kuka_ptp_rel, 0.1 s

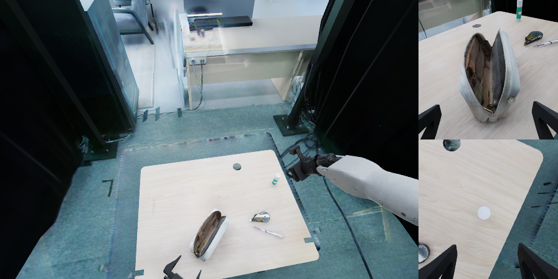R joints -47 -49 84 67 -60 -25 12, 640 -326 205, 39 27 -88, 57 -82 0, 60. L joints -23 36 -43 -84 10 -29 -14, 272 132 125, 82 -49 -29, -53 -84 -9, 89. Torso joints -124. Base. Camera 159 61 1036, 62 0 -78, 0 -100 1

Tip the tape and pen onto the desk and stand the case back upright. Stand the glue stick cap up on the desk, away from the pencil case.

R: GRIP(60.0)
L: PTP_REL {A1 -0.13, A2 0.06, A3 -0.26, A4 0.01, A5 0.00, A6 0.10, A7 0.00}
L: GRIP(90.0)
